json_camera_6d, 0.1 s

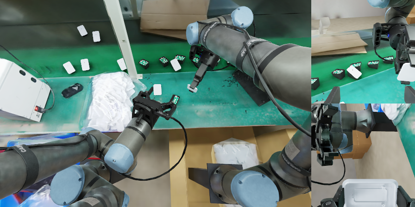R 157 -62 638, -50 87 -2, 18 12 97, 70. L 30 -44 589, 44 -66 61, 89 39 -23, 88. Camera 765, -2 -37 -93
{"right": {"position": [0.157, -0.062, 0.638], "rotation": [-0.846, -0.485, 0.222, 0.185, 0.124, 0.975], "gripper": 0.070}, "left": {"position": [0.030, -0.044, 0.589], "rotation": [0.088, -0.642, -0.762, 0.892, 0.391, -0.227], "gripper": 0.088}}

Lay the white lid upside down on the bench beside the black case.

{"right": {"position": [0.165, -0.051, 0.665], "rotation": [-0.845, -0.485, 0.225, 0.327, -0.136, 0.935], "gripper": 0.031}, "left": {"position": [-0.006, -0.051, 0.590], "rotation": [0.125, -0.742, -0.658, 0.910, 0.349, -0.221], "gripper": 0.088}}
